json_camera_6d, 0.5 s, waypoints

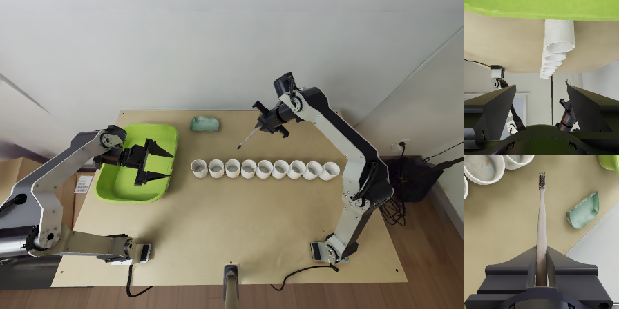R 100 -107 646, -46 16 87, -73 -63 -27, 9. L -225 40 587, 86 22 45, -1 -89 45, 71. Camera 702, 1 -46 -89
{"right": {"position": [0.100, -0.107, 0.646], "rotation": [-0.503, 0.762, -0.409, -0.732, -0.627, -0.267], "gripper": 0.009}, "left": {"position": [-0.225, 0.040, 0.587], "rotation": [-0.505, 0.396, 0.767, -0.011, -0.892, 0.452], "gripper": 0.071}}

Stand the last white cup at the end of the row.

{"right": {"position": [0.201, -0.098, 0.701], "rotation": [-0.836, 0.167, -0.522, -0.273, -0.953, 0.133], "gripper": 0.000}, "left": {"position": [-0.224, 0.041, 0.587], "rotation": [-0.504, 0.398, 0.766, -0.011, -0.891, 0.455], "gripper": 0.072}}
